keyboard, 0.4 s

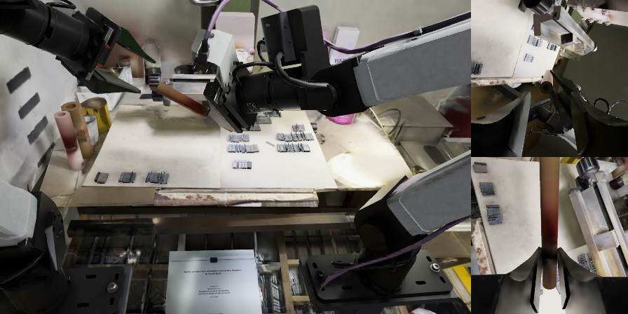R -26 297 502, -81 39 44, 26 -44 86, 19. L -146 229 505, 56 58 59, 47 -81 35, 50. Camera 544, 3 61 79, 100 -5 0

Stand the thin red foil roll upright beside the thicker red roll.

R> x19 L> a1 w1 x1
